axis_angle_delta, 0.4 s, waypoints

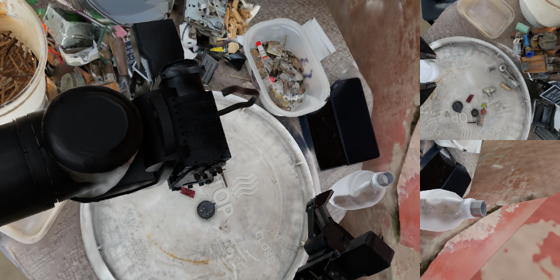R 129 -325 116, 41 -86 -31, -91 -42 -1, 106. L 298 -1 263, 0 0 -100, -17 -99 0, 28. Camera 208 130 864, 16 -33 -93, -40 -88 24

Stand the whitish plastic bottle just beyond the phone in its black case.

right position: 2.1 -4.5 -1.8; rotation: -0.37 0.79 -0.49 0.2; gripper: 10.6
left position: 0.0 0.0 0.0; gripper: 0.0
